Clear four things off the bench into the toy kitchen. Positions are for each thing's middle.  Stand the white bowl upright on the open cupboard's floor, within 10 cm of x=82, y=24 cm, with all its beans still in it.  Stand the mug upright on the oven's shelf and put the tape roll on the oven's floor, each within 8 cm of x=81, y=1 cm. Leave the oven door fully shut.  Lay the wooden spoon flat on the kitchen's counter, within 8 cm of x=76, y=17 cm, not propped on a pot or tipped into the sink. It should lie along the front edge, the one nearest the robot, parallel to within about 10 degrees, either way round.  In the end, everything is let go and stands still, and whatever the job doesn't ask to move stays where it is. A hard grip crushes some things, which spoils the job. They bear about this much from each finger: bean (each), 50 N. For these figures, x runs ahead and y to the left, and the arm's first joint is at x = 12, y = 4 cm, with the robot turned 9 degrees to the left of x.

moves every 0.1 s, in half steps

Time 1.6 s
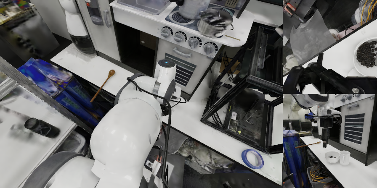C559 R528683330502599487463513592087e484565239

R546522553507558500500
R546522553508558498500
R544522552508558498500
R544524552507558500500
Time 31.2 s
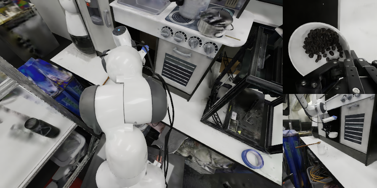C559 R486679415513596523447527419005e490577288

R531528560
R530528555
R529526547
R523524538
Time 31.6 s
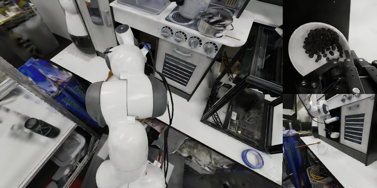C559 R489681421513596523447527419005e491580293

R520526531
R518528527
R517530524
R518530523
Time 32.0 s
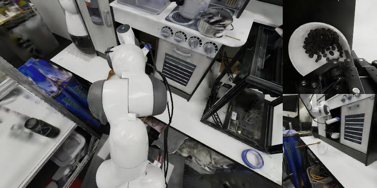C559 R490683423513596523447526419005e491582295

R516530519
R515530517
R513526516501498496530
R511524515501498496530
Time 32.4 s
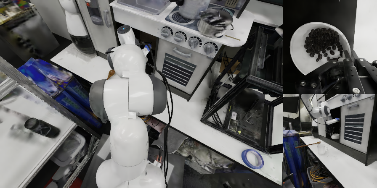C559 R490684423513596523448526419011e492583296

R511520515502500497528
R511522512501500496519
R509524511499500497510
R510526510
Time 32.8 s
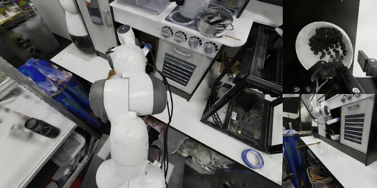C559 R491684424514596523448527419035e492583296

R508524510
R506518509
R500510507
R497500505
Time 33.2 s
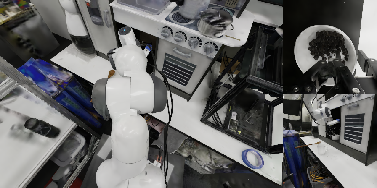C559 R492687425515596522449527418034e492585298

R493496503
R494494501
R498496499
hold
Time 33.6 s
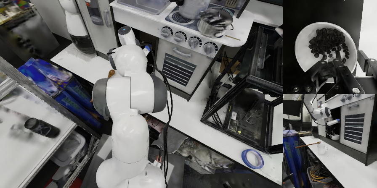C559 R492687426515596523448527419034e492585298

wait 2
R501500496
R499500494
R499500494
R499500494
R499500494
R501500496
R501500496
R501498496
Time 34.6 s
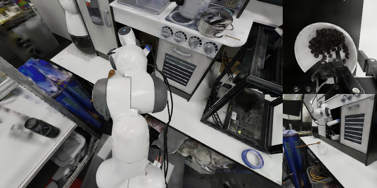C559 R492687425514596523448527419034e492585298

R499498497
R501496498
hold
hold
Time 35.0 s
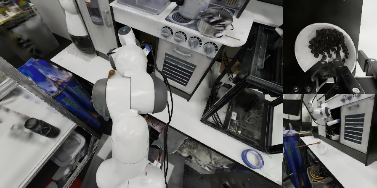C559 R492686425515596523448527419034e492585298

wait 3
R499490497
R496478495
R486458478
R474444460
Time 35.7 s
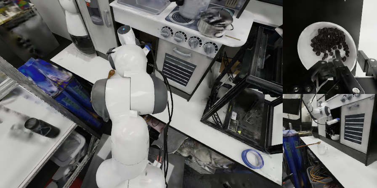C559 R491684425515596524448528419034e492583296

R458452434
R447466415
R442482401
R457492422
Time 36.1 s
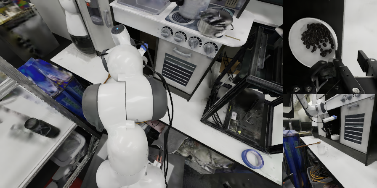C559 R484678416515596524449528419034e490578288

R454496427497506501500
R448498428499508502500
R448500435499508502500
R439506444501516503500
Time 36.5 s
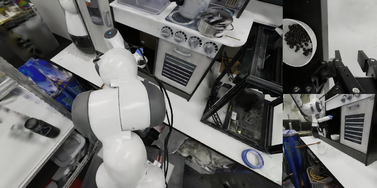C559 R477679406515596522446527420034e488574282

R434510455499526504500
R433520473501538506495
R432528489498546506495
R436534502497550505500
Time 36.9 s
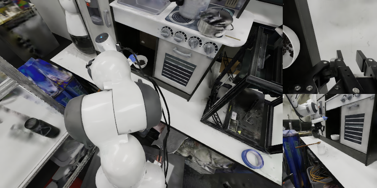C559 R467682400516597520432526432029e485573281

R436538512495554507500
R436540522494554505500
R436542526494556505500
R436542529494556505500
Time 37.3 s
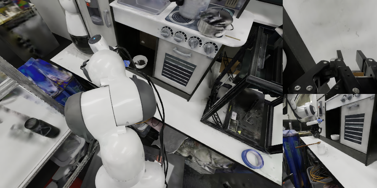C559 R458687400516598515415522452029e482576286

R435544531494556505500
R433544529494556505500
R433544527494556505500
R430544524491556506500
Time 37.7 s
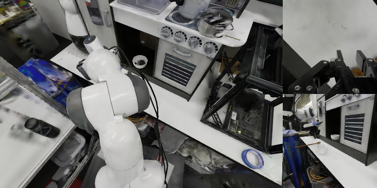C559 R450693402517598510404519477029e479581293

R426544522491558506500
R425544521492558509500
R424546523492558509500
R426544519492556509500
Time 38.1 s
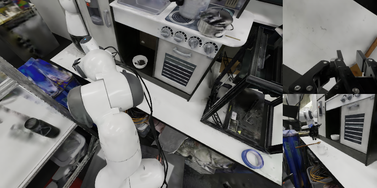C559 R440698403515599505401515505029e475587299

R431542518492550509500
R443536516491540506500
R451530515491534506500
R458526512492530504500
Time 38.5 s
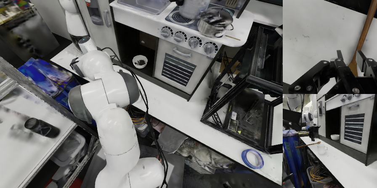C559 R433702405513599501404512524029e472592303

R462522510492526504500
R464520507492522504500
R465518505492520504500
R472516502492516502500
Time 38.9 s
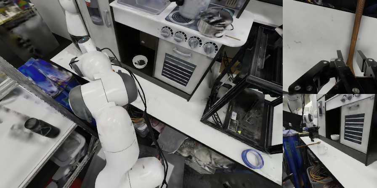C559 R430704406511599500407510534029e470595305

R472516502492514502500
R472516502492514502500
R472516502493514503500
R477514501493510503500
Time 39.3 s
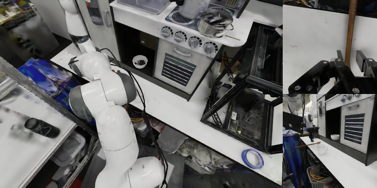C559 R428705407510599499409510539029e469596306

R481510499492506502500
R484508499492504502500
R484508499492504502500
R484508499493502500500
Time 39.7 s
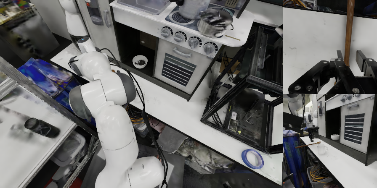C559 R427706406510599497409510541029e469597306

R487508501
R489506502
R496502502
hold
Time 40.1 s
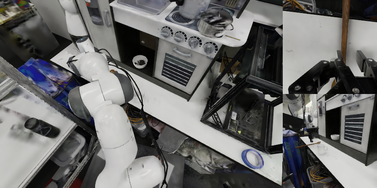C559 R425707406510599496410511541029e467599307

R504498501
R503498499
hold
hold
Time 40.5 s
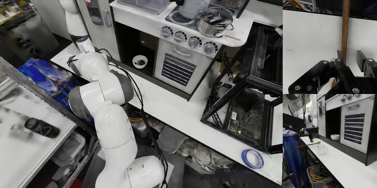C559 R426707407510599496410511541029e467600307

hold
hold
hold
hold
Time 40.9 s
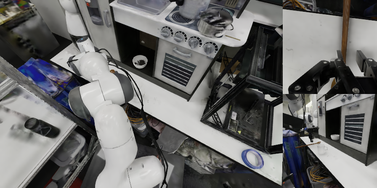C559 R426707407510599496409511541029e467600307

hold
R505510496
R509520494
R509530494
R509538497
R508536503
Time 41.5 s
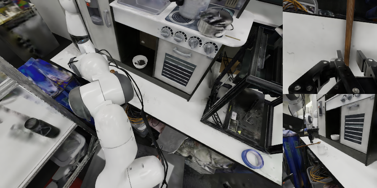C559 R427710405511599494409513540029e467600308

R505532506
R504526508
R502522508505500503500
R502518508505500503500
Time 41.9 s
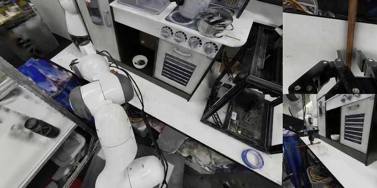C559 R427713405511599493409513540029e467601308

R502514508505500503500
R502512508
R502510508
R500508510505500503470
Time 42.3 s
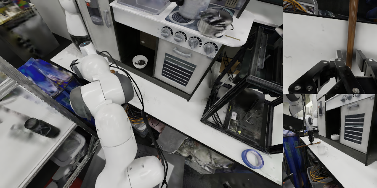C559 R427714405511599494409512541028e467601309

R500508510505500503470
R501506506503500502474
R501504503502500501483
R500504500502500501489
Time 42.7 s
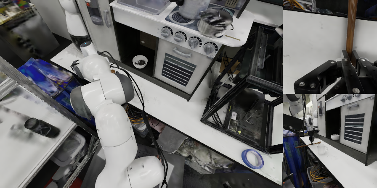C559 R427714406510599495409511541011e467601309

R498504499500500500489
R499504497500500500489
R499504497
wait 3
R499488497
R499472497
R499432497
R499394497
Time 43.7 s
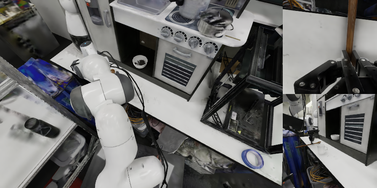C559 R427712406509600496409510541011e467600308

R502384497
R503386492
R504418491
R501448491
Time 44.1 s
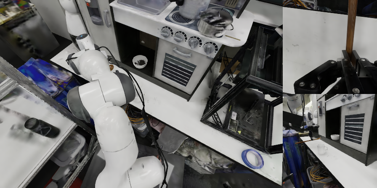C559 R427700407509600498409509541011e468595305

R501470491
R501480491
R502480494
R502480494
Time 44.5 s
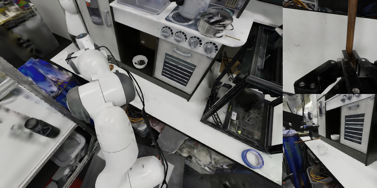C559 R428700406510599497409510541011e469595304

R499480497
R498482499
R499488502
R500494500
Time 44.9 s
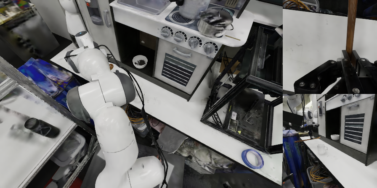C559 R427697406510599496409511541011e469595304

hold
hold
hold
R507488497501496498490
R515476496501492498490
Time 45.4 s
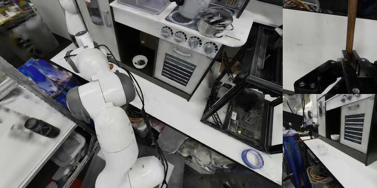C559 R428696406510599496409511540011e469594304

R534438489502480494490
R553404483503470492490
R570376476505460489490
R582362469505454486490
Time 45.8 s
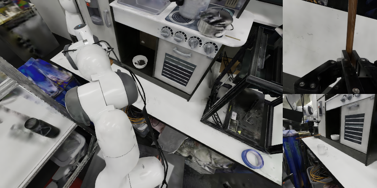C559 R433683405511599497404511526011e471589299

R587358465506452485490
R588360464507452483490
R587364465507452483490
R587368465507452483490
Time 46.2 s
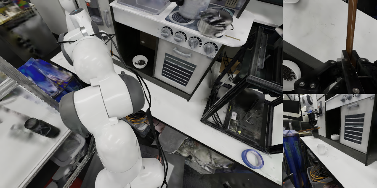C559 R444661402516599503401516503011e476579289

R586370467507450483490
R586370470508450481490
R586370470508452481490
R585368471508452481490
